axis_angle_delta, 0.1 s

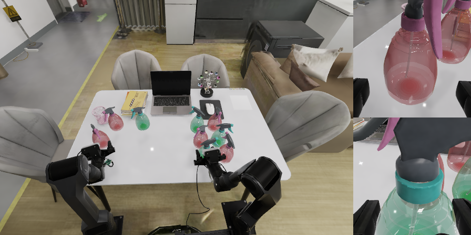R 314 -173 92, 93 15 -34, 16 -99 1, 69. L 378 399 83, 91 27 -31, 29 -96 0, 89. Camera -115 0 864, 66 -3 -75, -5 -100 0

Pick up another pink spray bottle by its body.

right position: -0.2 -0.4 -0.6; rotation: -0.76 0.65 -0.03 1.0; gripper: 4.6
left position: 0.5 0.3 1.2; rotation: 0.26 -0.95 -0.16 3.7; gripper: 9.0
